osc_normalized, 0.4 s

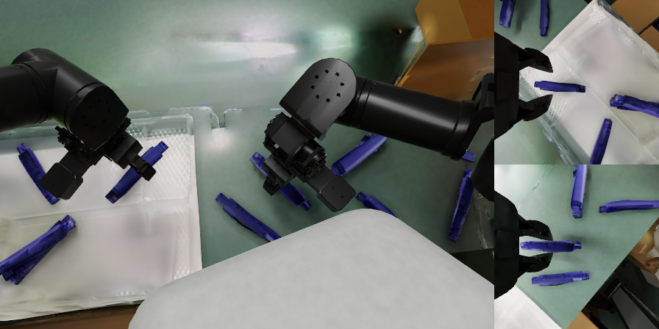R 351 -81 50, 0 0 -100, -61 80 1, 32. L 423 228 67, 0 0 -100, 69 72 0, 58. Camera 144 21 869, 30 -4 -95, -13 -99 0

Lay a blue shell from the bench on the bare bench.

[-0.021, 0.015, -0.027, -0.002, -0.003, 0.129, 1.00, 0.021, 0.043, -0.026, -0.002, -0.001, -0.094, -0.27]
